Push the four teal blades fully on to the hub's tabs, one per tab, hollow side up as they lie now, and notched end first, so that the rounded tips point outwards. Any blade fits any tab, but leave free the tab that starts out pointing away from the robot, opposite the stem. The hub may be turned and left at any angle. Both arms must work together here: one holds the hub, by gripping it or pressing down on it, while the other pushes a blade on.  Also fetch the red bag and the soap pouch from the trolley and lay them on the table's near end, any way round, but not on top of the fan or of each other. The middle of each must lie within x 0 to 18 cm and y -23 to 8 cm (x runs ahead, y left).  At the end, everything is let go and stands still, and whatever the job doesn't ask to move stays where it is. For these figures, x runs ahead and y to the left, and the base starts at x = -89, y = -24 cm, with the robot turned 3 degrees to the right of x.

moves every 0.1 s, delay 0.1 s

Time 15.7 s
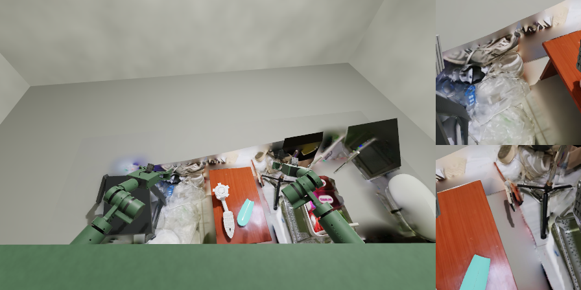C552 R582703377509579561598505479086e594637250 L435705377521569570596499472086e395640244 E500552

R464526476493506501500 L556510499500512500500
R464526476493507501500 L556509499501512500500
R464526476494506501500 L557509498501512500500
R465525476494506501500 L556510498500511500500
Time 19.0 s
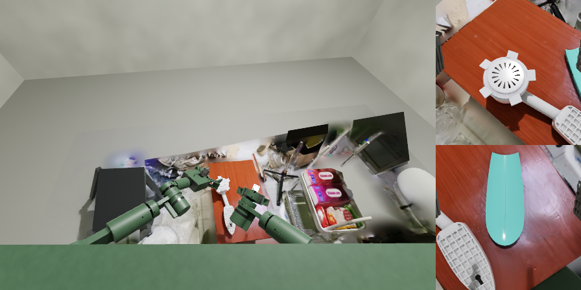C552 R544735349518591538590500457086e568632257 L496720373548568555575500433086e413636265 E500552

R500517500e499517501 L500517500e500518500
R500517500e499518501 L500517500e500519500
R500517500e499517502 L500518500e500518500
R500518500e499517502 L500518499e500518500
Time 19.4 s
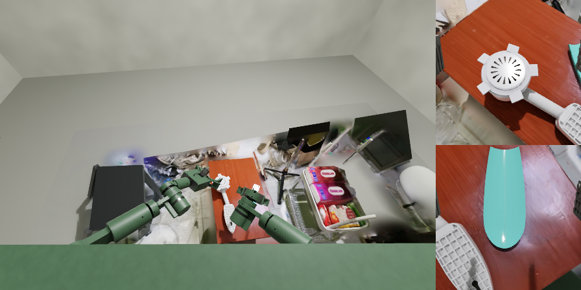C552 R547734347518591537590500456086e571632255 L499719371549568554574500433086e416635264 E500552

R500518500e499517502 L500517500e500518500
R500517500e499517502 L499518500e500518500
R500517500e499517501 L499517500e500518500
R500517500e499517502 L500517500e500518500
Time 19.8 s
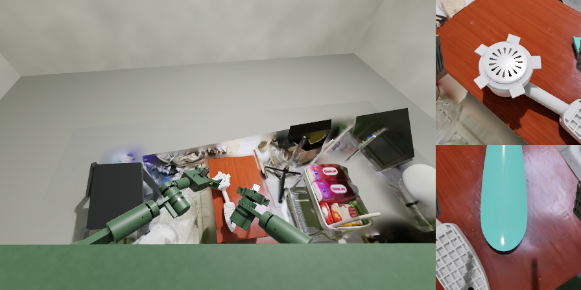C552 R548731347518591537590500456086e571628254 L501716371549568554574500432086e416632265 E500552

R500517500e499517502 L500518500e500518500
R500518500e499518502 L500518500e500518500
R500518499e499517502 L500517500e500518500
R500517500e499517501 L500517500e500518500
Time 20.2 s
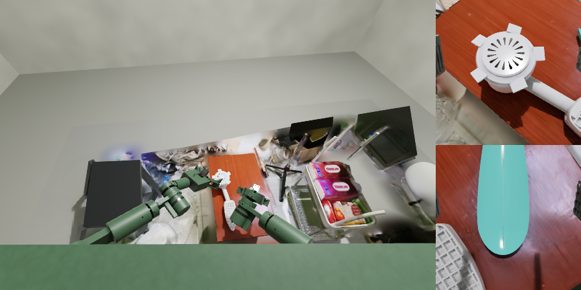C551 R547732351518591537590500457086e571629259 L499717375549568554575500433086e416633268 E500552

R500517500e499517502 L500517500e500518500
R500517500e499517502 L500517500e500518500
R500517500e499517502 L500517500e500518500
R500518500e499517502 L500518500e500519500
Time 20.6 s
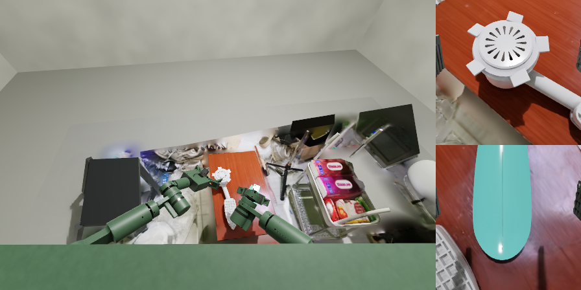C552 R548735347518591537590500456086e571632255 L500720371549568554574500432086e416635265 E500552

R500518500e499517502 L500518500e500518500
R500517500e499517502 L500517500e500518500
R500511500e499511502 L500511500e500512500
R500506500e499505502 L500505500e500506500
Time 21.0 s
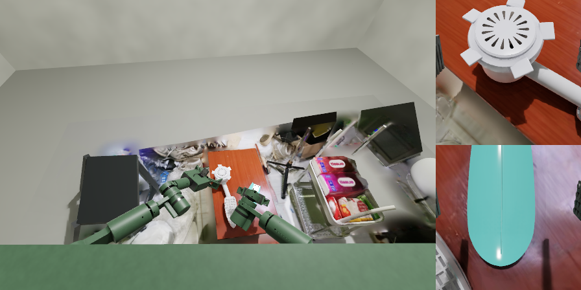C552 R546735351518591537589500455086e568632258 L498720375550568553573500432086e414635270 E500552

R500503500e499503501 L500502500e500505500
R500502500e499505501 L500502500e499506500
R499503499e499504501 L500504500e500505500
R500503500e499503501 L500503500e500504500
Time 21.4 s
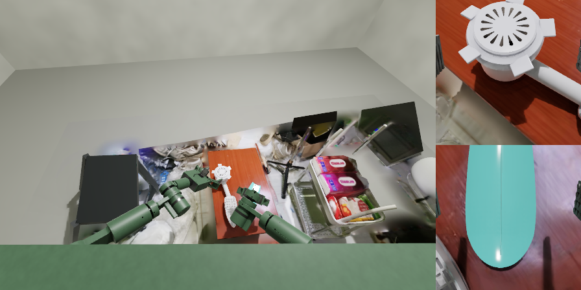C552 R547732345519591537589500454086e569629252 L499717370550568553573500431086e414632265 E500552

R500503500e499504501 L500502500e499506500
R499503500e499504501 L500504500e500505500
R500502500e499504501 L500503500e500505500
R500502500e499505501 L500502500e499506499
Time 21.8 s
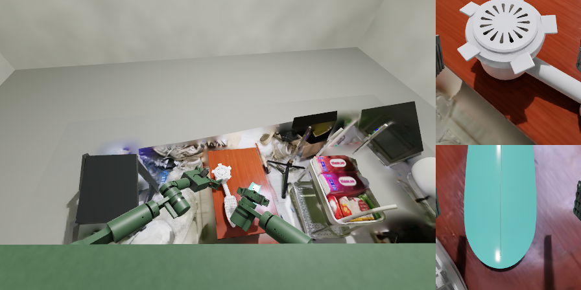C552 R547732345519591537589500454086e569629252 L499717370550568553573500431086e414632265 E500552

R500504500e499503502 L500504500e500505500
R500503500e499503502 L500503500e500504500
R500502500e499504501 L500502500e499505499
R500503500e499503501 L500503499e500505499
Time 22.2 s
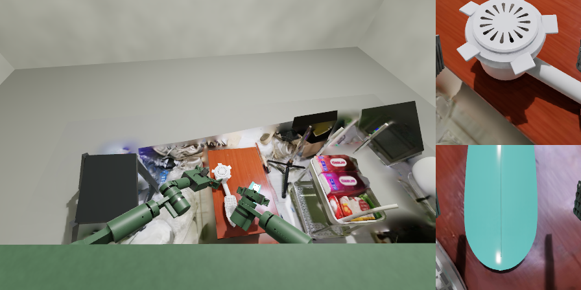C552 R547731345519591537589500454086e569629252 L499716370550568553573500431086e414632265 E500552

R500502500e499502501 L500502500e500503500
Re499502501 Le499503500
Re499502501 Le499503499
Re499502501 Le499504499
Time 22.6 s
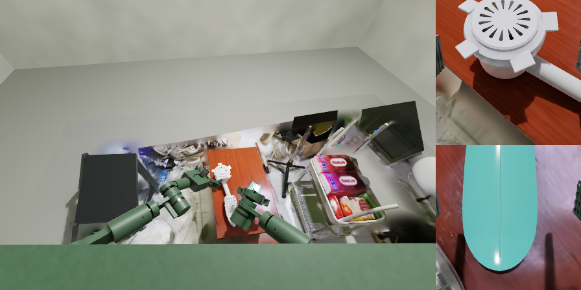C553 R548737346518591537590500456086e571634254 L500722370549568554574500433086e416637264 E500552

Re499502501 Le499504499
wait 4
R499505500499501500500
R498509500
R497515500
R496522500
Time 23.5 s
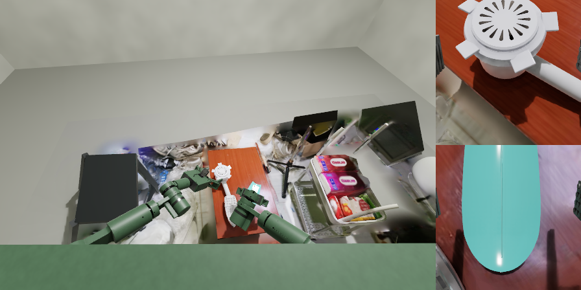C553 R547741346518591536589500455086e570632257 L500722370549568554574500433086e416637264 E500552

R497524500499500500496
R497523500
R499517501
R501512501
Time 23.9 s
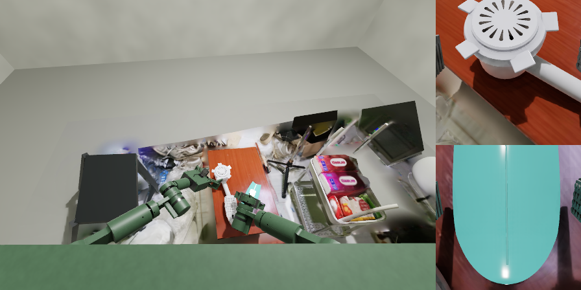C553 R546750345518592535589500455083e566627264 L500722370549568554574500433086e416637264 E500552

R500507501
R500503501e490487513
R500502501500500500483e494491509
R501500502500500499483
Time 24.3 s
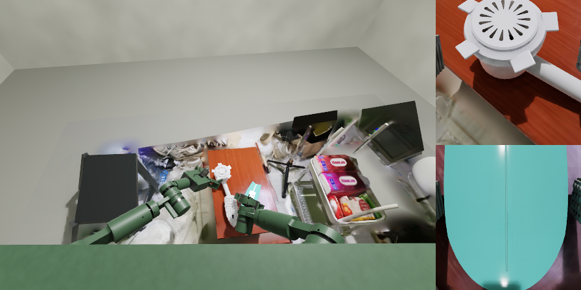C553 R546753346518592536589500455078e562621270 L500722370549568554574500433086e416637264 E500552

R500500500500500500488
R500500500500500500493
R500501500500500500493
R500501499500500500493
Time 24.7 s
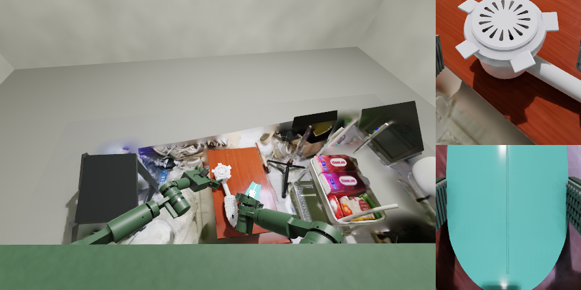C553 R546753346518592536589500455073e561620270 L500722370549568554574500433086e416637264 E500552

hold
hold
hold
hold
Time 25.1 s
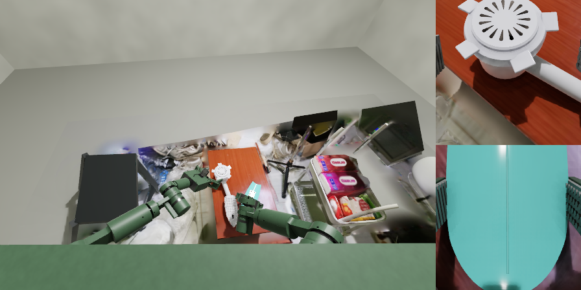C553 R546753346518592536589500455073e561620270 L500722370549568554574500433086e417637264 E500552

R500496500 L501501499500500500493
R500492500 L503502498500500500493
R503491496500493500490 L507503497499499500476
R505493492500485500490e547554448 L510505495499498500481e514501496
R514488498502477498490e584583429 L513506494499498499466e516502494
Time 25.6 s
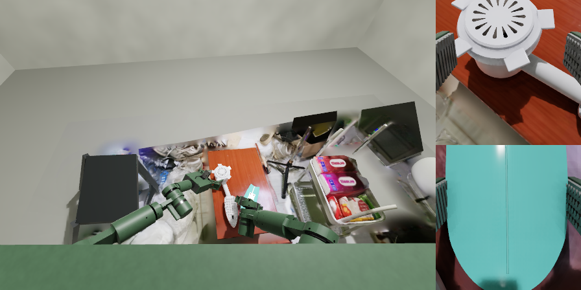C552 R544748345516592536590501457073e557614266 L501721369549569553573500432065e418631265 E500552

R510502467498465500504e585582417 L514505494499499500480e517507492
R532493473501463499500e576560420 L514511493499498500466
R541490479502463498490e566536436 L514508493499498499481
R529496482501469499490e550519462 L512511494499499499480e517494501
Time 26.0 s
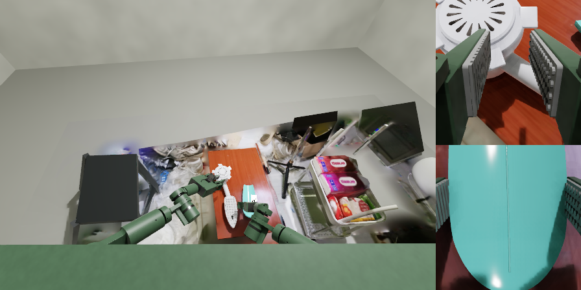C552 R546746338499592539600501500073e581634247 L507723366548569554575499434020e426629264 E500552

R514500486501476500490e539509483 L508515496500499500494
R507507492500487500504 L502516499
R506512496500496500500 L500516499e506501508
R502509498500498500514e508501504 L490511501e498498508
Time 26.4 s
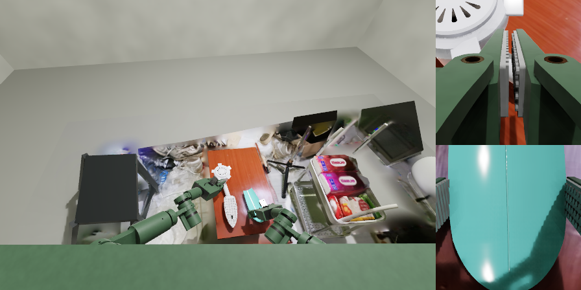C552 R552747333488592538596500529073e595637238 L509729365548569554576499435003e433624265 E500552

R501504499 L485501504
R501497500500500500508 L482500505
R500492500 L483499507
R500481499 L485500510
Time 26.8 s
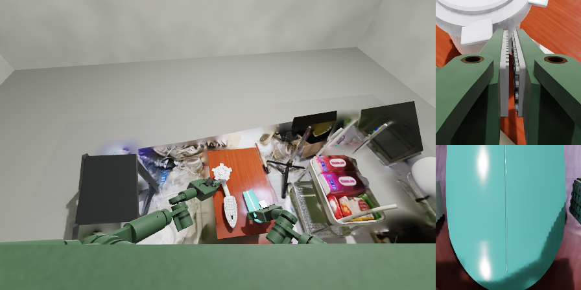C552 R552748333487592538595501530082e598637239 L503731366548569554576498435003e431623269 E500552

R501471498e516499495 L486500511
R504475489505500501500e525501478 L486499513
R507481481509499503500 L486500512e488499512
R507488480507499502500 L488500514e489500513
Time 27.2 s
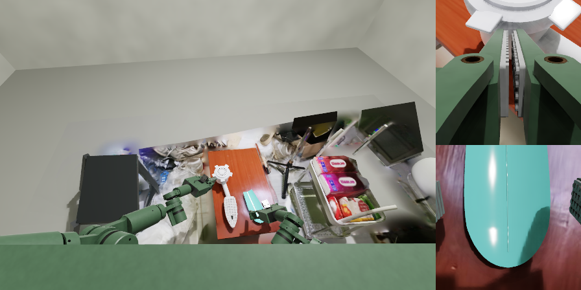C552 R553738330486589543595500530082e604638233 L497732371548569554576498435003e427622274 E500552

R506492484505500501500 L490500514
R503498492 L492500516
R502501498 L493501517
L494499516
